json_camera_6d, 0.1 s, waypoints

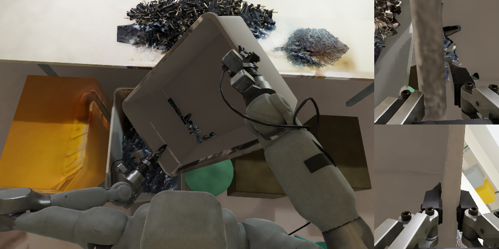R 150 -236 755, -7 -73 68, 63 -56 -54, 13. L -105 103 1156, 55 -56 62, 53 -34 -78, 9. Camera 1087, 0 -35 -94
{"right": {"position": [0.150, -0.236, 0.755], "rotation": [-0.774, -0.393, -0.496, 0.629, -0.562, -0.537], "gripper": 0.013}, "left": {"position": [-0.105, 0.103, 1.156], "rotation": [-0.650, -0.752, -0.110, 0.529, -0.344, -0.775], "gripper": 0.009}}

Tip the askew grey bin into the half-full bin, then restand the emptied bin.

{"right": {"position": [0.118, -0.255, 0.725], "rotation": [-0.791, -0.316, -0.524, 0.602, -0.557, -0.572], "gripper": 0.000}, "left": {"position": [-0.111, 0.085, 1.144], "rotation": [-0.690, -0.708, -0.147, 0.499, -0.319, -0.806], "gripper": 0.000}}
